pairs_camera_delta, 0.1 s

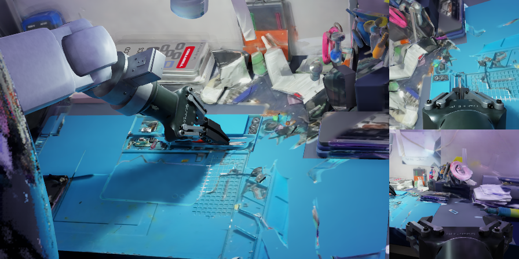R 319 151 842, 14 -47 87, 97 -13 -22, 102. L 50 18 1222, 73 40 56, -16 89 -44, 6. Camera 852, -23 -71 -66

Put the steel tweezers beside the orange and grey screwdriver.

L: position x=-2 y=-2 z=-3 rotation rx=+0.0 ry=+0.1 rz=+0.1 grip=+40
